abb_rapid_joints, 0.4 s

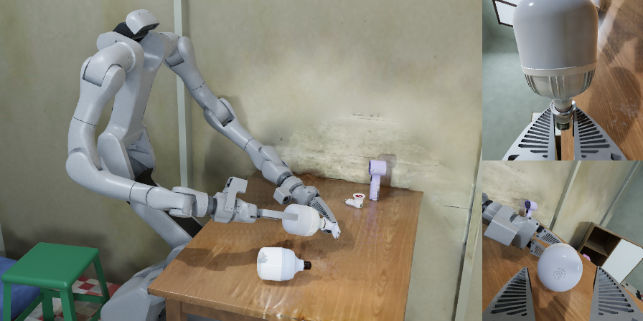R joints -87 -20 4 -101 -8 7 37, 557 -149 126, 77 57 -29, 64 -66 39, 119. L joints 47 18 43 -59 55 -15 6, 681 -54 74, 74 -62 -25, -30 3 -95, 34. Camera 961 -1668 885, -32 88 -34, 94 34 0
T_ROB_R: MoveAbsJ [-87.2,-20.4,4.4,-100.8,-8.2,7.1,37.3], vmax, fine, tool0;
T_ROB_R: g_MoveTo 118.8;
T_ROB_L: MoveAbsJ [47.3,18.3,42.8,-59.4,55.1,-14.8,5.7], vmax, fine, tool0;
T_ROB_L: g_MoveTo 34.4;

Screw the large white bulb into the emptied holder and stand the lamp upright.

T_ROB_R: MoveAbsJ [-95.7,-22.6,10.6,-108.9,-4.3,6.6,40.0], vmax, fine, tool0;
T_ROB_R: g_MoveTo 119.8;
T_ROB_L: g_MoveTo 0.0;
